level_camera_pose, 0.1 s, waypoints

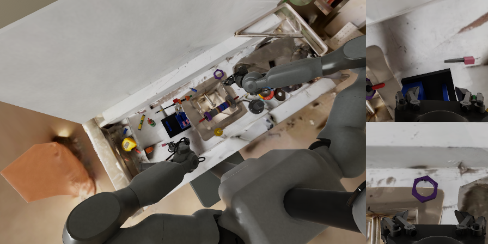R 297 967 473, -13 86 49, 88 -13 46, 88. L -29 905 60, -11 94 31, -97 -2 -26, 70. Camera 1069, 0 98 18, 100 0 0
R574742368487586549588487546088 L493726265489594531403498474070

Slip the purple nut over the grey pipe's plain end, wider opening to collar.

R568747372497584554598492519089 L484732255481594529417500444070
